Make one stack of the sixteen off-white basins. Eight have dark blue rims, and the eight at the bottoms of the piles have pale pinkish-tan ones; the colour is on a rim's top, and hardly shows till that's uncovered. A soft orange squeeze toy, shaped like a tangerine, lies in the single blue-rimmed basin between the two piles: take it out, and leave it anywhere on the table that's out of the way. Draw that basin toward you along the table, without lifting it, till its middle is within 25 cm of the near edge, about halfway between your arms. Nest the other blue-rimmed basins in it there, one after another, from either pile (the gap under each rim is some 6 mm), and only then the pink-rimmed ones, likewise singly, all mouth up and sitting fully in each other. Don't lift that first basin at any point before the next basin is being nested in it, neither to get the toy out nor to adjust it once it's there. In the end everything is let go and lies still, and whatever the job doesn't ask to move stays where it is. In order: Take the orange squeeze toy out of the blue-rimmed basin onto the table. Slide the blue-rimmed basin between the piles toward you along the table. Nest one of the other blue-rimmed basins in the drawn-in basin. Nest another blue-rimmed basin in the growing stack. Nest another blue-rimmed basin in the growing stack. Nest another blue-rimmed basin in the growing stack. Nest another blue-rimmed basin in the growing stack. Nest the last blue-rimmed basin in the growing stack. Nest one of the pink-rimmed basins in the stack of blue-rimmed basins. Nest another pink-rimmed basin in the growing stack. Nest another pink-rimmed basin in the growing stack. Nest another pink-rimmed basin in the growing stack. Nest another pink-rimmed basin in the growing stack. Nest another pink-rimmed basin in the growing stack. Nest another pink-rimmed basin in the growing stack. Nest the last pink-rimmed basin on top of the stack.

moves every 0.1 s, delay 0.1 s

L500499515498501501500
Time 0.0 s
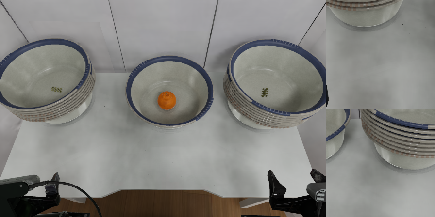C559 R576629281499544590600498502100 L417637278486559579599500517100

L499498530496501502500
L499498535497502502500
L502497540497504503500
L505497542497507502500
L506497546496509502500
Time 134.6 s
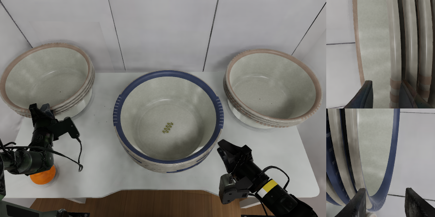C559 R539640303450525583487403521030 L395657345469527591508596475022

R529527518489515495500
R531525517491515496500
R534524517492516497500
R533523514492515497500
R535523512492515497500 L500500501
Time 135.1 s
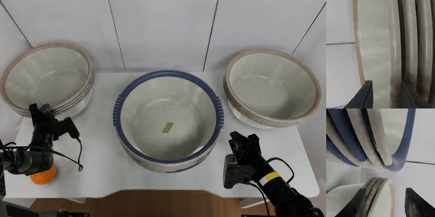C559 R551646312470532590490405531030 L395657345469527591508596475022

R538524510491516498500 L500500502
R531522507492513499500 L500500502
R532521505493513499500 L500500502
R536521505493515499500 L500501503
R532520502493513499500 L500501503
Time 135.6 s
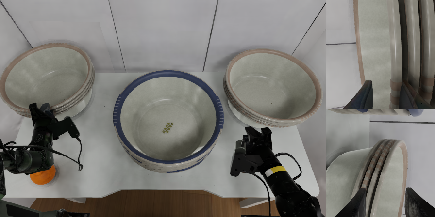C559 R566650318492537593497407536030 L395657346469526591508597475022

R534520500494514499500 L500501501499500500478
R539521499494516500500 L500501500499500500478
R534520497494514501500 L501501500499500500493
R535522495494514501500 L501501500499500500494
R538523494494515501500 L501500500499500500494
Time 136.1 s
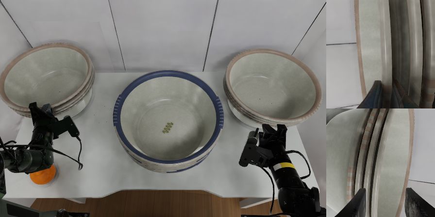C559 R580652320510537592503407537030 L394657346469526591508597475008

R530522493494512501500 L499500499499500500494
R520520499498507500500 L500490499
R513520507502504500500 L500480499501500501494
R508515509 L501467499503500501494
R504514507 L501457499505500502494
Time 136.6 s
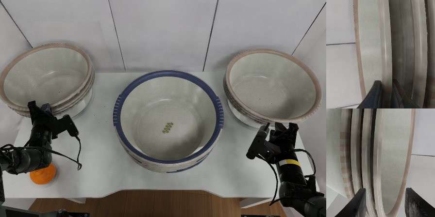C559 R591655324523533592508406532030 L395655346469529591509596473008

R501514503496500501500 L500453500506500502494
R501513503495500501500 L499449501506500502494
R501513503495500501500 L499446502506500502494
R500513502494500501500 L500447501506500502494
R500513500494500501500 L500459501505500502494
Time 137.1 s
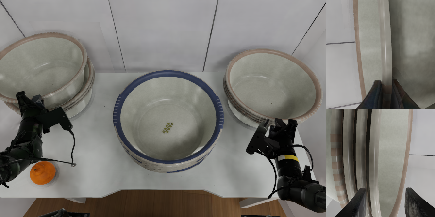C559 R592655328523531592508405530030 L395640345469527591508596474008

R500514498494500501500 L500464501505500501494
R499517497493500501500 L500466502505500501494
R499517496493500501500 L500466502505500501494
R499516496494500501500 L500467502506500502494
R499516496494500501500 L500469502506500502494
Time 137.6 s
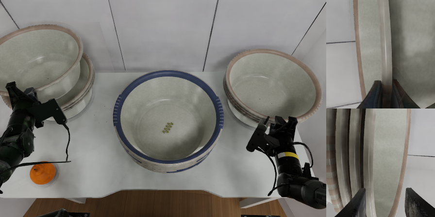C559 R592655329523531592507405530030 L394631345469528591508596474008

R499515496494500501500 L500472502506500502494
R499513496494500501500 L500474502505500501494
R499513496494500501500 L500475501505500501494
R499514496494500501500 L501475501506500501494
R499515495494500501500 L501477502506500501494
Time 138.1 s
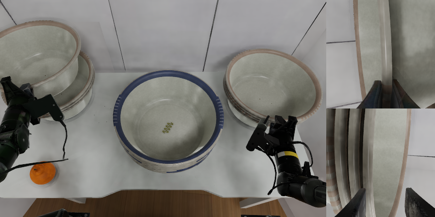C559 R592655330523531592507405530030 L394626345468528591508596473008

R499514497494500501500 L500479502506500501494
R500511499495500501500 L501481502506500502494
R500507499497500501500 L501482502507500502494
R500504500 L501483502507500502494
R500502500 L501483502507500501494
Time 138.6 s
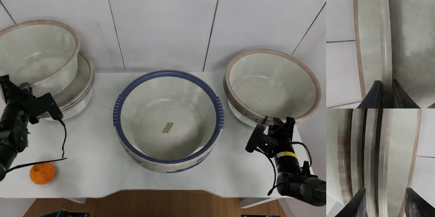C559 R592658329523535591508406534030 L394625345468528590508596473008

R500502500 L501484502506501501494
L500488501504500501494
L500493501
L499497500
hold
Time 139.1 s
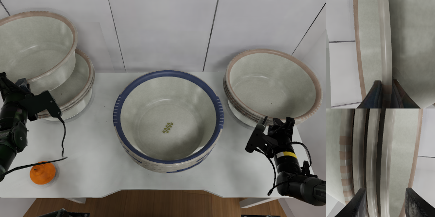C559 R592658329523536590508407535030 L394621346468523592507597478008

hold
hold
R500500501500500500489 L514494498500504500494
R501500502500500500489 L528488497500508500494
R501500502500500500494 L531488497499509500494
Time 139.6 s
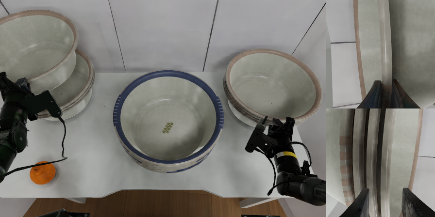C559 R592658330523536590509407535023 L396619345470522593506597479008

L534489495498510500494
R500500502 L536490493498511500494
R500500502 L540490491497512500494
L530494493498509500494
R500500501 L530495492498510500494
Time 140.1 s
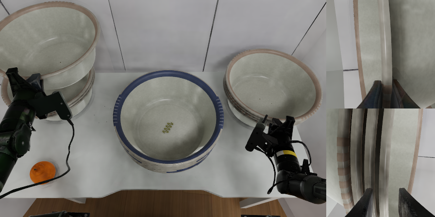C559 R593658330523536590509407535020 L411613343484522596504598479008

R501500502 L534494490498511501494
R501501502 L539493488497513501494
L529495491497510501494
R500500502 L529497489498510501494
R500499502 L533498486498512501494
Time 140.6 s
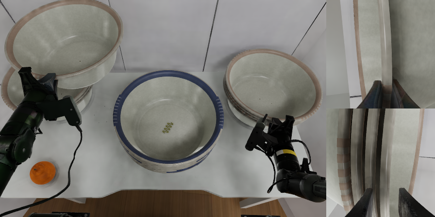C559 R593659331523536590509407535020 L425608340499522598501598478008

R501499503 L539497483498514501494
R501499502 L529500487498510501494
R500499502 L528501486498511502494
R500500502 L532501483498512501494
R500500502 L537500480498515501494
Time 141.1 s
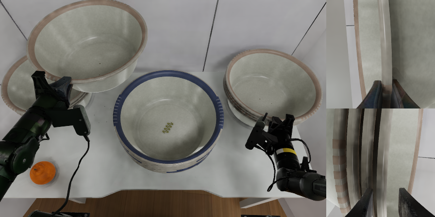C559 R593659332523536590509407535020 L438606334515522596497598478008

L527502485498511502494
R501499501 L526503483498511502494
R501499501 L530504479498513502494
R501499502 L535504475498515501494
R500500501 L524505482498511501494
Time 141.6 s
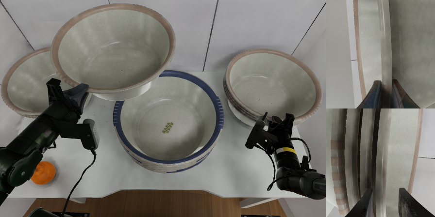C559 R593659332523536590509407535019 L452604326533522592493598480008

R500499501 L523507481498511502494
L525509476498513503494
R501498501 L530510471498515503494
R500498501 L529513468498516503494
R500497501 L527516467498516502494
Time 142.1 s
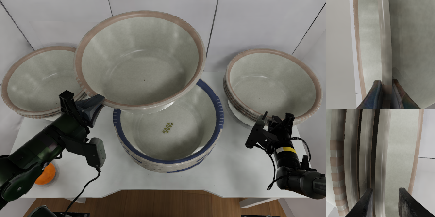C559 R593659333523536590509407535019 L464603316551521584490598482008

R500497501 L525518467498516503494
R500497501 L519530474498512503494
R500496501 L513540481498509503494
R500496501 L510546485498506503494
R501496502 L506547491499504502494
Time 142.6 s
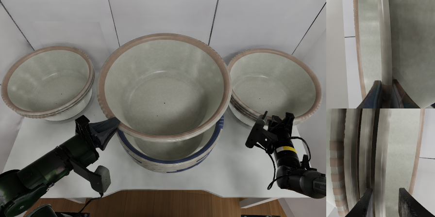C559 R593659333523537590509407536019 L472615304565523572485597483008

R501496502 L504546496
R501497502 L502542499
R501497503 L501537500
R501497503 L501531501
R501496503 L501528501
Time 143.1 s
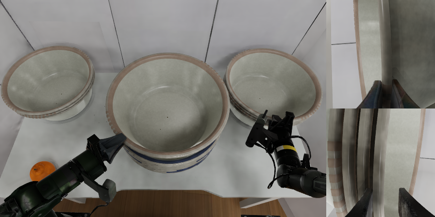C559 R593659334523538590509407536019 L473628302567521571486598484008

R501496503 L500523501
R501496503 L500519501
R501496503 L499517501
R501496504 L499516501
R501496504 L499516501
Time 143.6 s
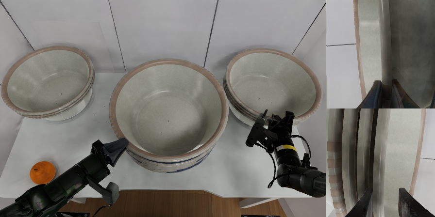C559 R593659334523538590509407537019 L474635302568521571486598485008

R501497503 L499517500
R501498503 L500517500
R501498503 L499515500
R501498502 L499512500
R501497502 L498510501
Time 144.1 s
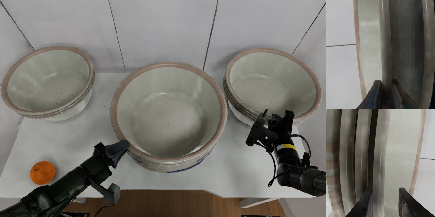C559 R594659334523538590509407537019 L474639302568521571485598485008

R500497502 L498509501
R500497502 L499508500
R500497501 L499508500
L499508500
L499507500
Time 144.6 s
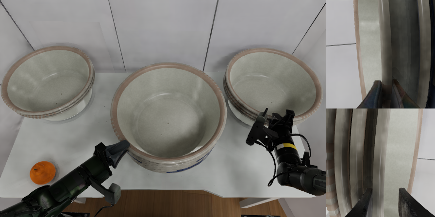C559 R594658335523537590509407535019 L474639303567521571485598485008

L499505500
L499503500
hold
hold
hold
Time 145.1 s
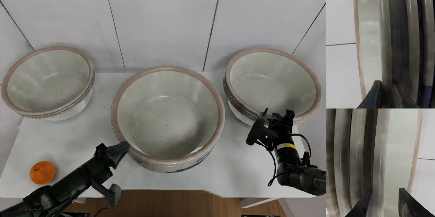C559 R594658335523536590509407535019 L473641303567524570484597483008

hold
L500499500500500500514
L500500500500500500514
L499501499500499500509
L498506498
L488505492498498502510
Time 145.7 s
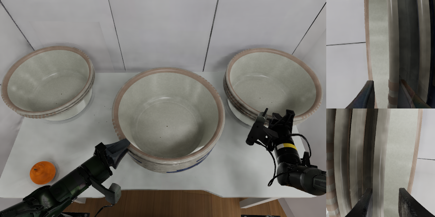C559 R594658335523536590509407535019 L474639303567520572485598486020

L479503486497498502510
L473513498495492504505
L471525514492487506500
L477529516492488507500
L476531518491487506500
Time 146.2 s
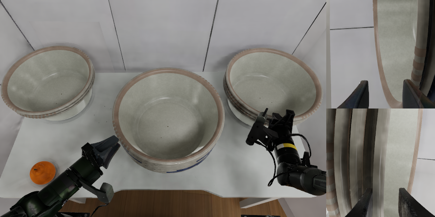C559 R594658335523536590509407535019 L464637305558518579488598486029

L473532521491485505500
L473530521491486505500
L471530520491485504500
L469530520491485504500
L469529518492485503500
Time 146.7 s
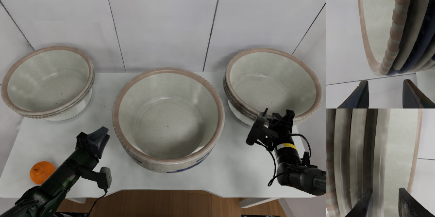C559 R594658335523536590509407535019 L455642314541524588489597479029

L466528516492485502500
L464528515492484502500
L466527512492485502500
L465527511493485502500
L461527511494484501500
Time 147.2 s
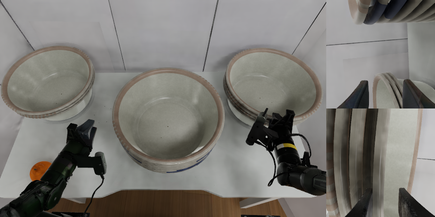C559 R594658335523536590509407535019 L441647323521527594494596473029

L465525508494486501500
L464524506494486500500
L462525505494485500500
L465523503495487500500
R500500500500500500481 L464522501496486500500
